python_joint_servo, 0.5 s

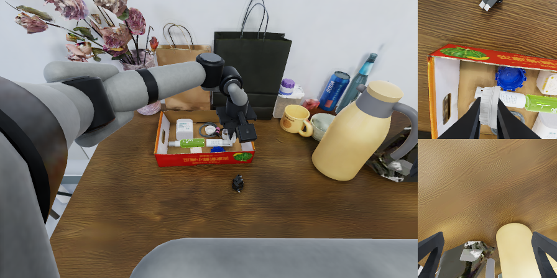R joints -45 138 -41 -140 -21 -55 -41, 250 -341 264, 0 0 -100, 50 87 0, 89. L joints -60 17 -61 -77 -31 -31 -82, 515 -19 108, -1 1 -100, -21 98 1, 14. Torso joints 529. Base. Camera 62 58 554, 70 0 -71, 0 -100 1
right.servo_j([-0.783, 2.406, -0.719, -2.448, -0.358, -0.958, -0.719])
right.gripper.move(0.089)
left.servo_j([-1.042, 0.301, -1.058, -1.344, -0.539, -0.533, -1.433])
left.gripper.move(0.014)
torso.move(0.529)
base.move(0.000, 0.000, 0.000)

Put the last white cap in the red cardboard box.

left.servo_j([-0.910, 0.045, -0.934, -0.949, -0.869, -0.847, -1.311])
left.gripper.move(0.000)
base.move(0.000, 0.000, -0.001)
